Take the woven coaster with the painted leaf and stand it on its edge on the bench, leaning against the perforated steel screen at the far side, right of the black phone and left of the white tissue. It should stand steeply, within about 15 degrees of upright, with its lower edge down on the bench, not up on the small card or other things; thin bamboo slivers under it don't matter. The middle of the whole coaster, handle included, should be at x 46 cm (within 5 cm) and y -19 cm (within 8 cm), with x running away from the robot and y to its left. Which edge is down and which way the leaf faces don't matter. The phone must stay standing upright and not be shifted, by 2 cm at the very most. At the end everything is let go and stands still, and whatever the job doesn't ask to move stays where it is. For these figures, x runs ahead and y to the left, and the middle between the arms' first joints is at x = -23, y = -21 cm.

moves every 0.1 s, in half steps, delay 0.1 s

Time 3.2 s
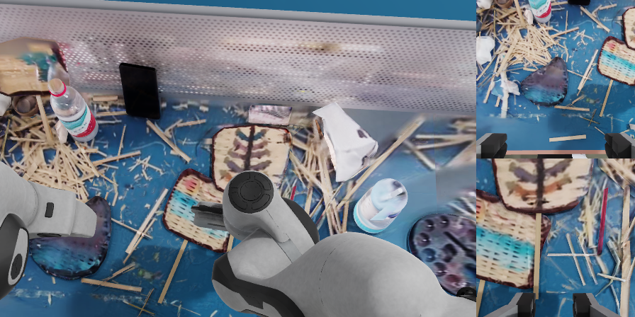C571 R503790310500600500598500482030e552656245 L420739301501600501600500492078e410654185

R477568516
R481560517
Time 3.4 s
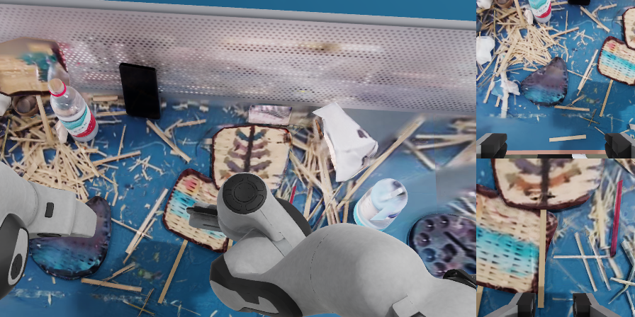C571 R501795311499600500598501481030e550659249 L420739301501600501600500492078e410654185

R483554513
R486546512
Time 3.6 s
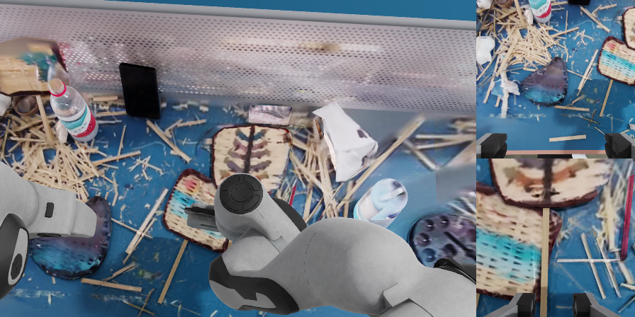C571 R500798311499600500598501481030e549662253 L420739301501600501600500492078e410654185

R488540510
R490534510
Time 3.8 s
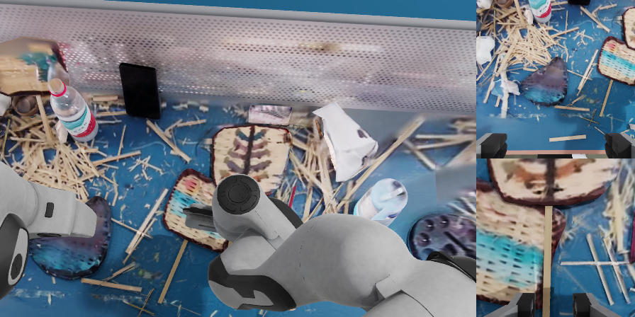C571 R499801312499600499598501481030e548663255 L420739301501600501600500492078e410654185

R492532509500502498500
R492532509
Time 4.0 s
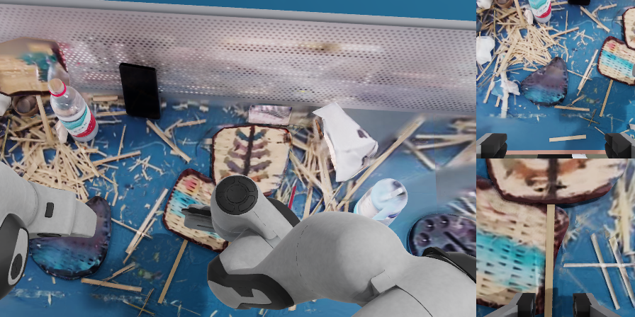C571 R498803312499600499598501481030e547664256 L420739301501600501600500492078e410654185

R492532509
R492528509
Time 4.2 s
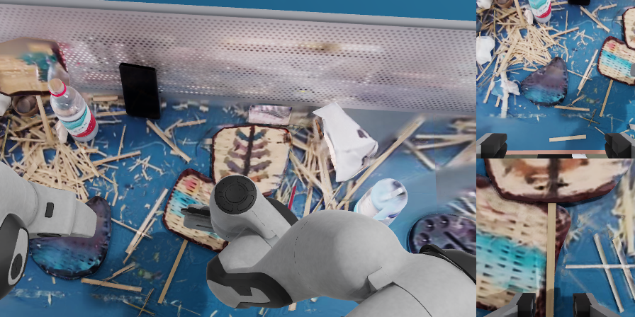C571 R498804312499600499598501481030e546665257 L420739301501600501600500492078e410654185

R495524507
R497518506
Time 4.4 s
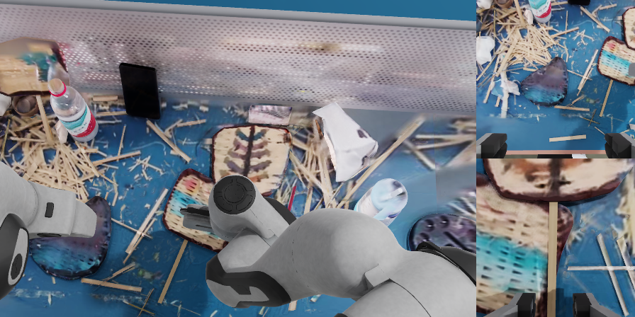C571 R497805312499600499598500481030e546666258 L420739301501600501600500492078e410654185

R499516506
R499514506
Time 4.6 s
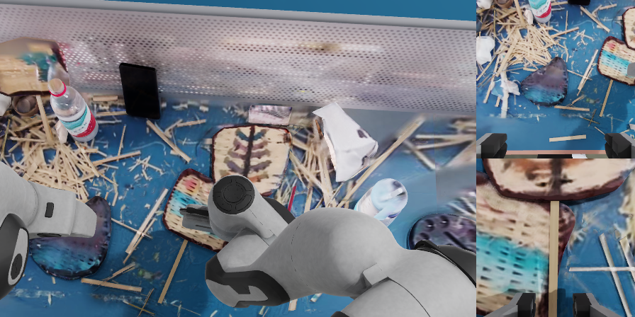C571 R497805312499600499598500481030e545666258 L420739301501600501600500492078e410654185

R499512506
R499512504
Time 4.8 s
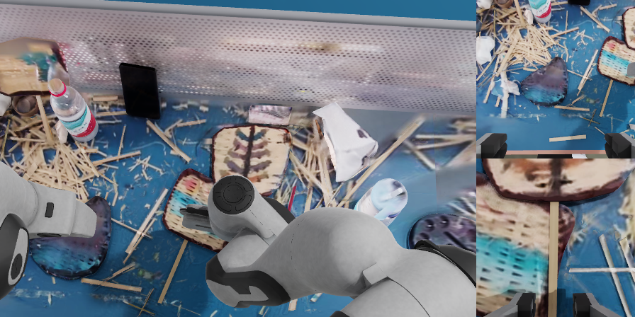C571 R497806313500600499598500481030e545667258 L420739301501600501600500492078e410654185

R500510502
R500506502
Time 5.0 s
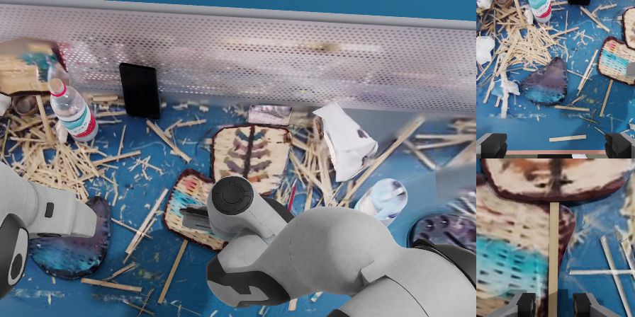C571 R497807313500600499598500480030e545667259 L420739301501600501600500492078e410654185

hold
hold
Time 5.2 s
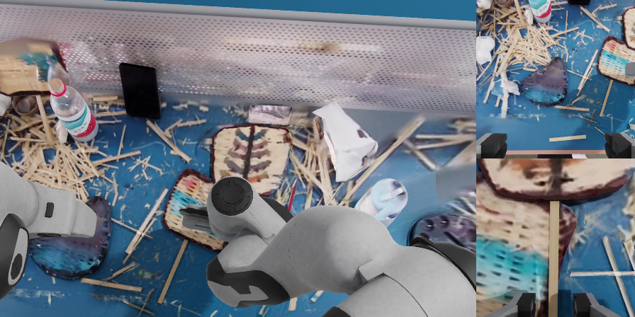C571 R497807313500600499598500480030e545668259 L420739301501600501600500492078e410654185

hold
hold
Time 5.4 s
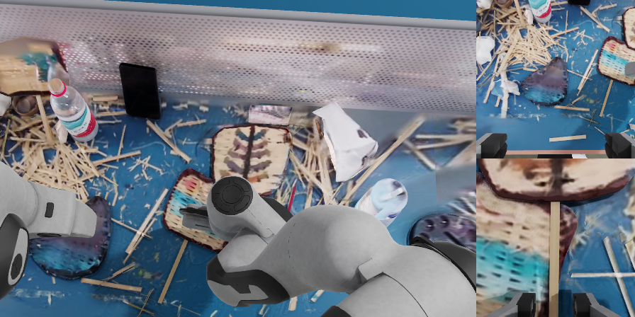C571 R497807313500600500598500480030e545668260 L420739301501600501600500492078e410654185

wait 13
R498502498
R495506495
R495512495
R493518495500502500500
R495522495
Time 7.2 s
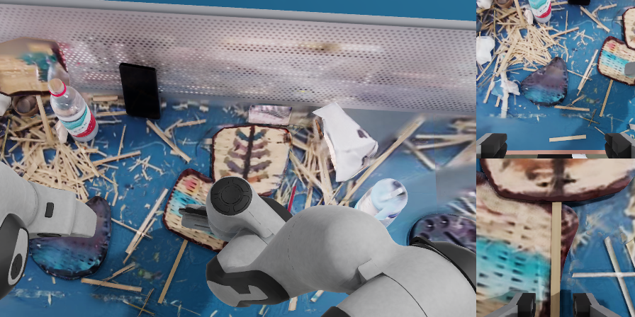C571 R496807313500600500598500480030e544668260 L420739301501600501600500492078e410654185

R496528497
R498532500
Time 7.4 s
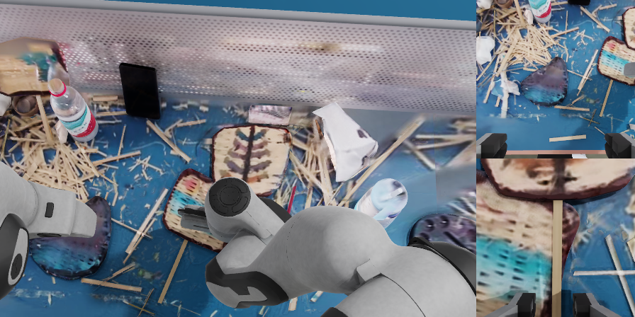C571 R496807313500600500598500480030e544668259 L420739301501600501600500492078e410654185

R498536500
R498538502
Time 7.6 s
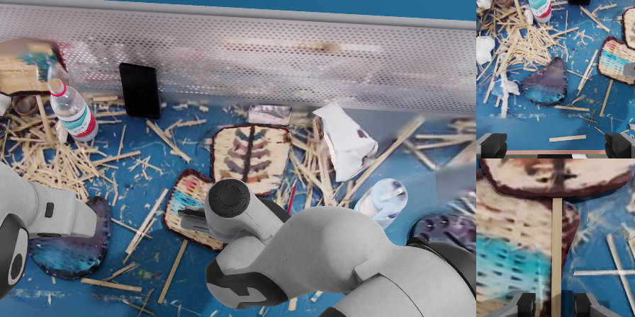C571 R496808313501600500598499480030e544668260 L420739301501600501600500492078e410654185

R496540501
R495540503
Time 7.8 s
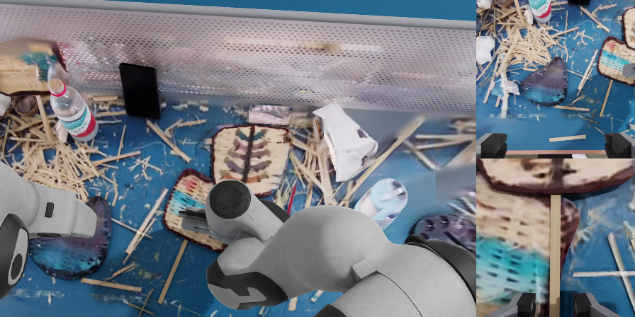C571 R496810312501600500598499480030e543669260 L420739301501600501600500492078e410654185

R493538503
R493538505
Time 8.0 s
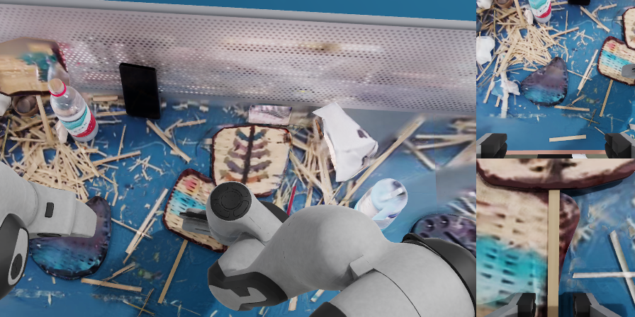C571 R497811312500600500598500480030e543670261 L420739301501600501600500492078e410654185

R500500500
hold
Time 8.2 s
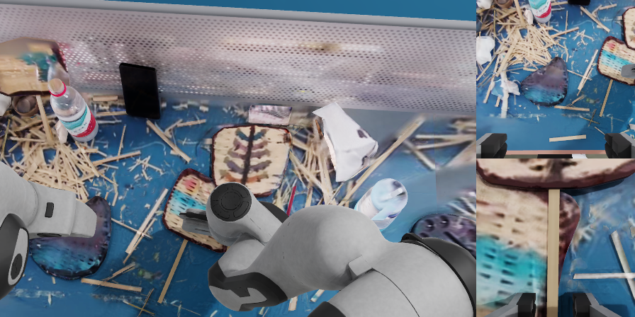C571 R496811312500600500598500480029e543670261 L420739301501600501600500492078e410654185

hold
hold
R500500500500500500470
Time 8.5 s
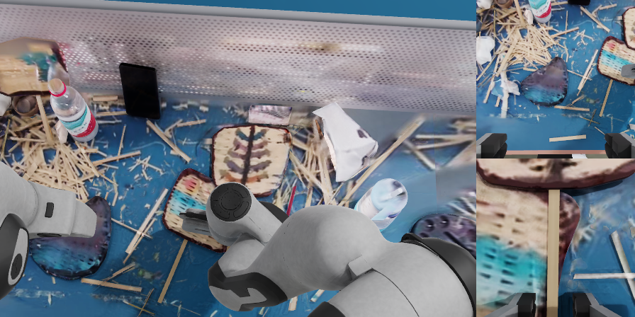C571 R496811312500600500598500480029e543670261 L420739301501600501600500492078e410654185

R500500500500500500470
R500500500500500500486
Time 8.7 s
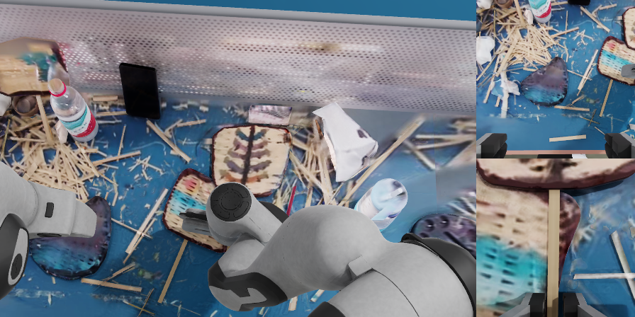C571 R496811312500600500598500480011e543670261 L420739301501600501600500492078e410654185

R500500500500500500492
R500500500500500500492
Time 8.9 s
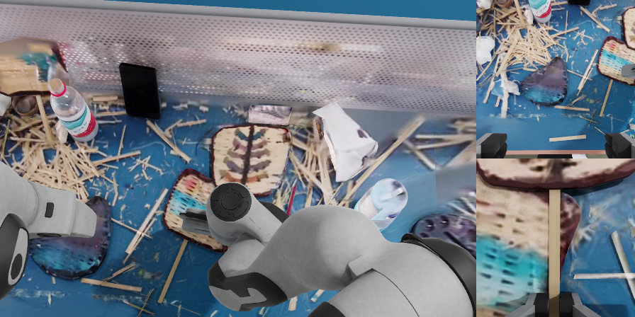C571 R496811312500600500598500480008e543670261 L420739301501600501600500492078e410654185

R500500500500500500492
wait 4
R502450500499494496492
R504400501500490490492
R509362504501468472492
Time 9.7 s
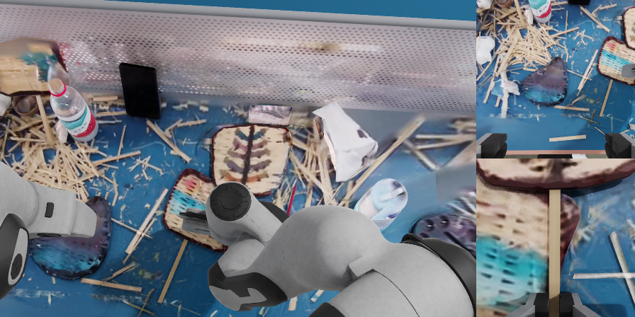C571 R497810312501600500598499480008e543669260 L420739301501600501600500492078e410654185

R513340504502450456492
R517346507502436443492
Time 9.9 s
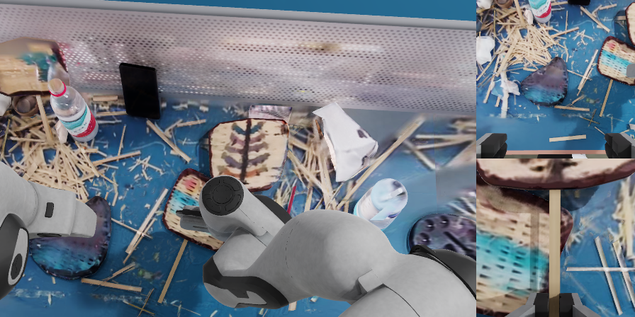C571 R498801313508600500599492487008e544664254 L420739301501600501600500492078e410654185

R514366511503428438492
R511388516501426435492
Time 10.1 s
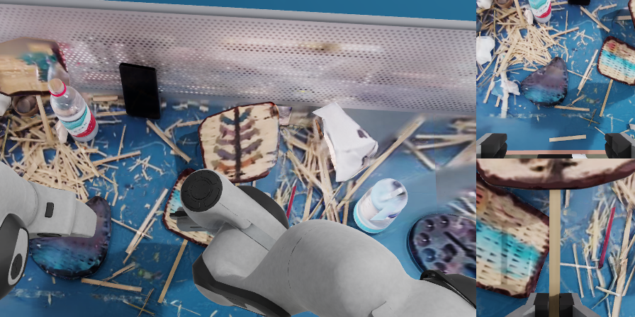C571 R499788313523597503597477502008e545659247 L420739301501600501600500492078e410654185

R510406522499424435492
R511416532497424435492
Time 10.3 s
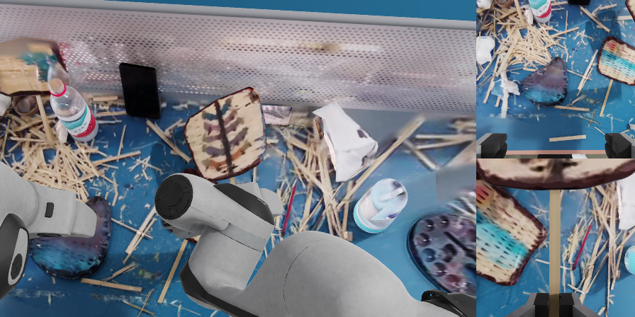C571 R501779313538592510590461519008e545656241 L420739301501600501600500492078e410654185

R509418538497426435492
R508418544498426433492
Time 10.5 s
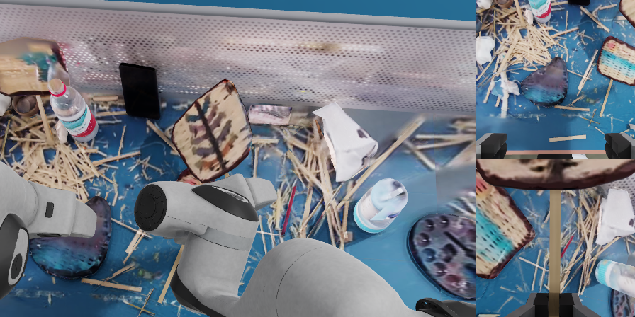C571 R502772315550584518577446534008e544656239 L420739301501600501600500492078e410654185

R506418548498426433492
R505420552498426433492
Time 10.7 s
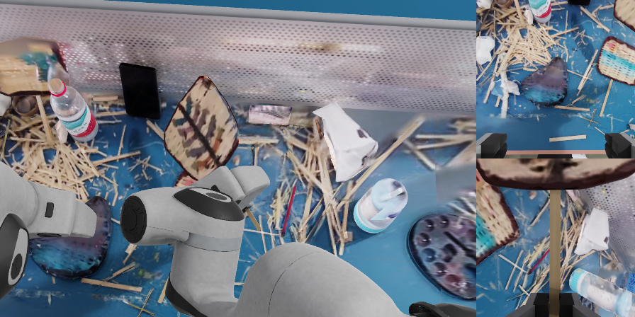C571 R504766318560575528559435547008e543656238 L420739301501600501600500492078e410654185

R502424555498426433492
R501428561498426433492
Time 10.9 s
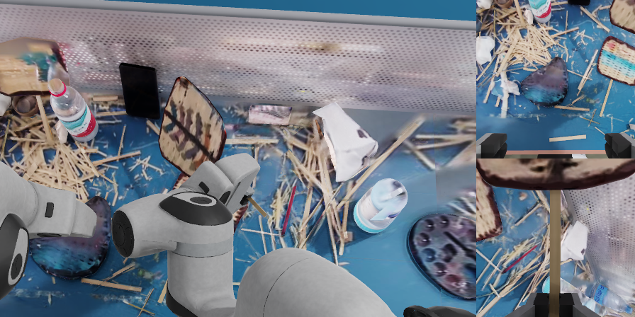C571 R504761322565564540538426556008e542655237 L420739301501600501600500492078e410654185

R501434565498426431492
R500442571496426430492
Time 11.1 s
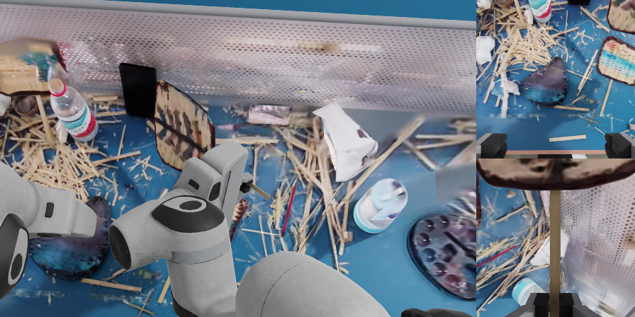C571 R504755327567552553514421560008e542655237 L420739301501600501600500492078e410654185

R501448573496428428492
R500456579498428429492
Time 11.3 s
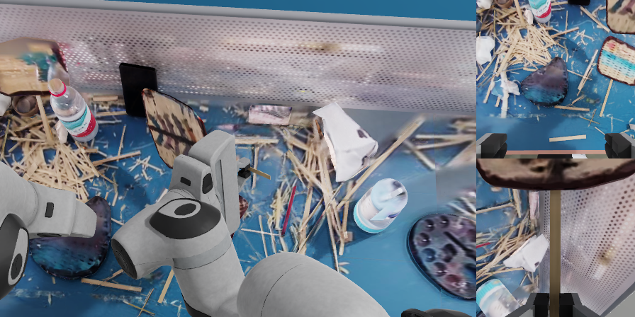C571 R504750333563541566489421560008e542655237 L420739301501600501600500492078e410654185

R499464585498428431492
R496474593496428430492
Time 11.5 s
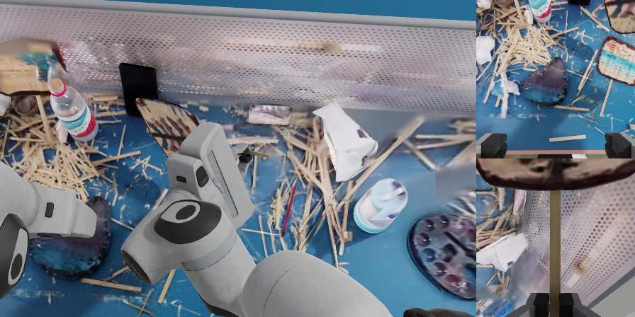C571 R504747339557529577464424555008e543655237 L420739301501600501600500492078e410654185

R495482599494430430492
R493492608495430428492
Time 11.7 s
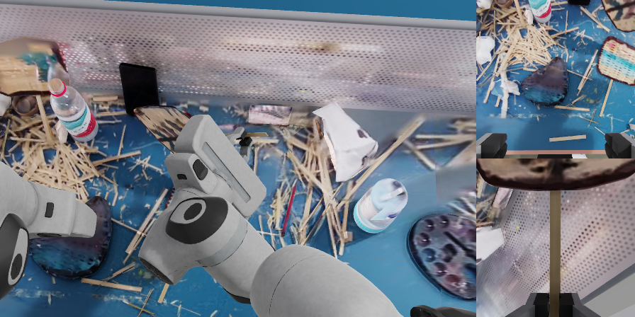C571 R503744346545519587442432545008e544655238 L420739301501600501600500492078e410654185

R489500618496430428492
R485516640497440437492
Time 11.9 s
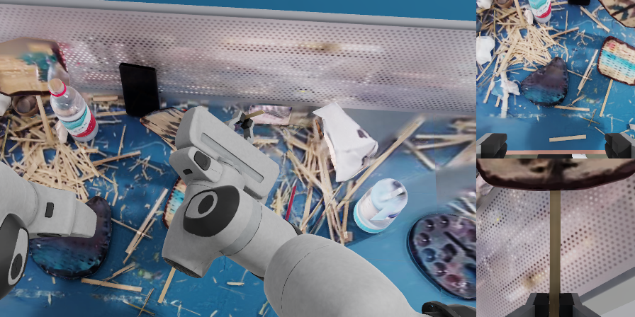C571 R503742354531512594424444533008e545655239 L420739301501600501600500492078e410654185

R482526659498448445492
R479534663497468461492
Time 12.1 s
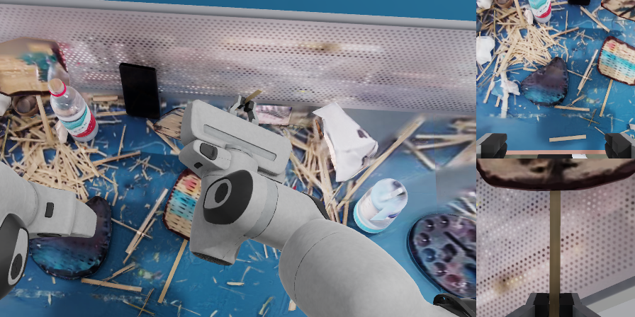C571 R503741362517509598412456519008e546657243 L420739301501600501600500492078e410654185

R478542659496480475492
R477542630499490486492
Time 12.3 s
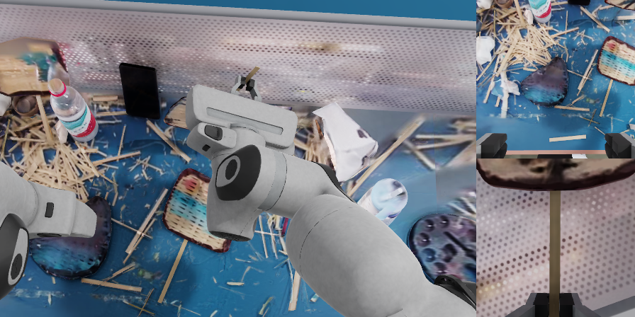C571 R504742372510508599407464512008e546660248 L420739301501600501600500492078e410654185

R476540603498494489492
R480532568499496492492
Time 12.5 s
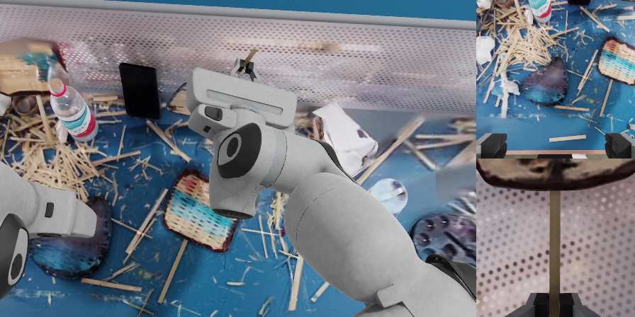C571 R503744381509508599407466511008e544664254 L420739301501600501600500492078e410654185

R482522542499496494492
R488514524499494494492
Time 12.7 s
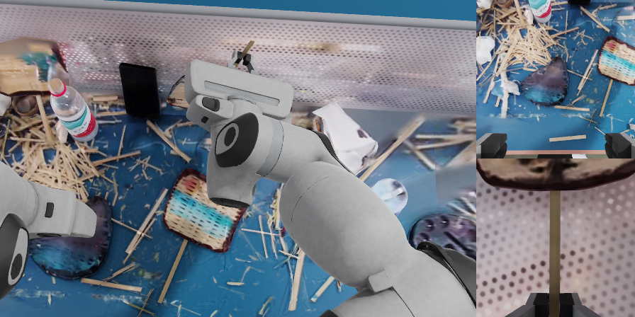C571 R502746385509508599406467511008e543667258 L420739301501600501600500492078e410654185

R491510517497494493492
R493510515497496493492
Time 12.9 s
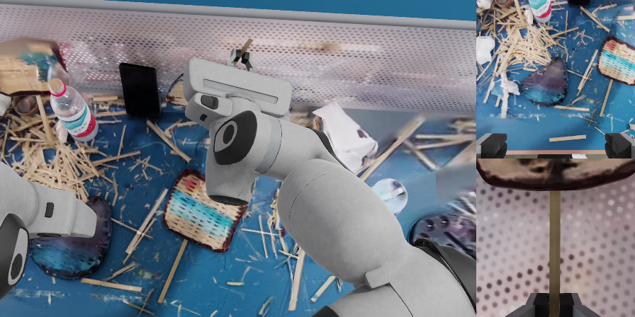C571 R502746386509507599406467511008e543668259 L420739301501600501600500492078e410654185

R496510513497496493492
R496510513
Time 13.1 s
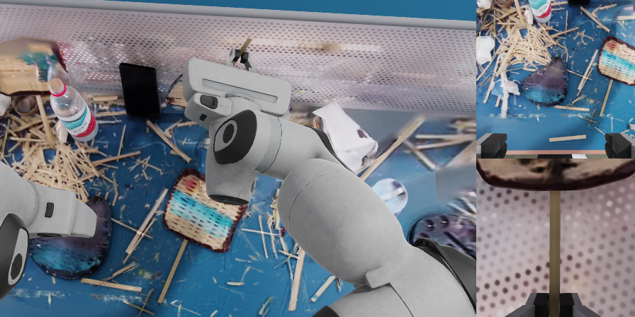C571 R501746386508508599406468510008e543668259 L420739301501600501600500492078e410654185

R498510512
R499508508
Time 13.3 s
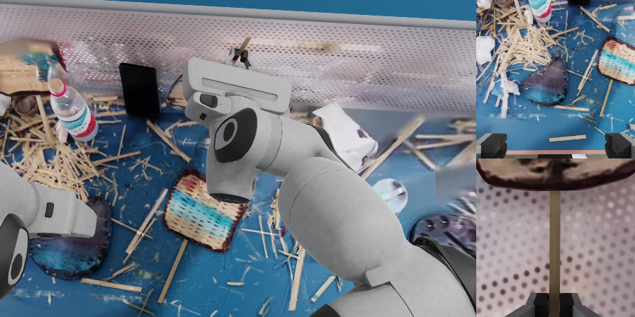C571 R501746387507508599405469509008e543668259 L420739301501600501600500492078e410654185

R497504504
hold
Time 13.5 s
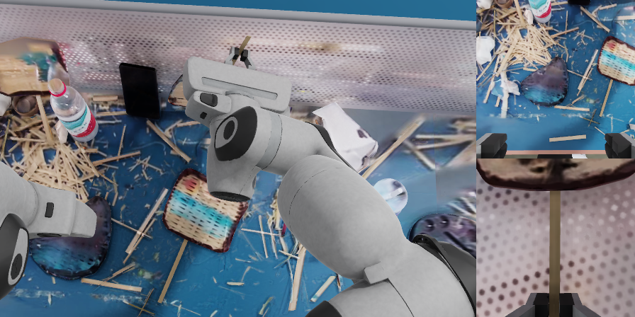C571 R501747388507508599405470509008e543669260 L420739301501600501600500492078e410654185

hold
R498496498
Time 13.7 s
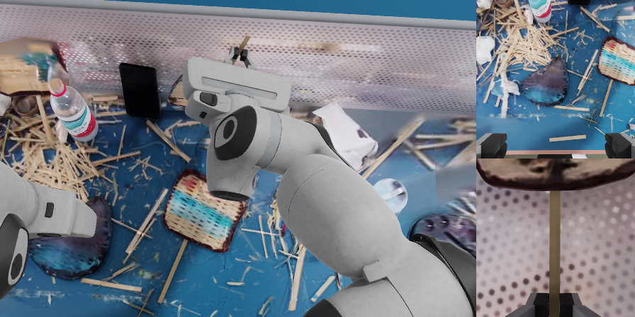C571 R501748388507509599405470509008e543669260 L420739301501600501600500492078e410654185

R499496496
R501498496
R501498496
R501498496
R501498496
R501498496
R501498496
R501498496
R501498496
R501498496
R501498496
R501498496
R498502500
R498508502
R497514504
R497520506
R497526506
R497530508
